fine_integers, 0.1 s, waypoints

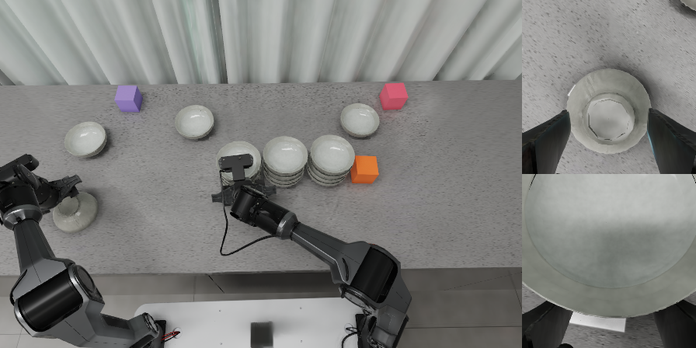R 346 40 60, 54 7 -84, 15 -99 1, 65. L 318 506 84, 26 18 -95, 57 -82 0, 67. Camera 0 5 850, 44 -2 -90, -3 -100 0
34637,3981,6036,-29755,-2238,-8792,6494,31825,50606,8357,-28742,-9034,-4593,6695

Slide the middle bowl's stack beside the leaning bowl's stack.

35627,4741,7042,-29142,-2043,-8899,6624,31784,50557,8418,-28696,-9008,-4653,6696
